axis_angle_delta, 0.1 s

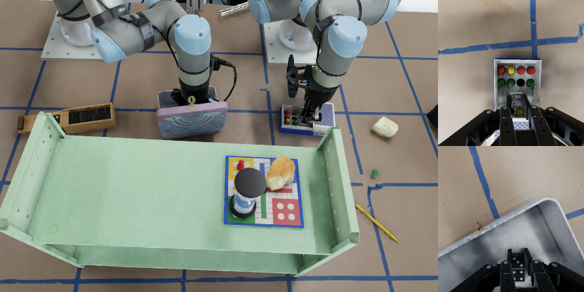R 342 11 19, 0 0 -100, 31 95 0, 23. L 356 333 39, 0 -1 -100, -100 7 0, 23. Camera 889 38 807, -49 5 -87, 1 100 5

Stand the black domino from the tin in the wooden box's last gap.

right position: -0.2 -0.4 4.7; rotation: 0.98 0.18 0.05 0.5; gripper: 0.0
left position: -0.1 -2.2 3.4; rotation: -0.21 0.17 0.96 3.8; gripper: 2.2
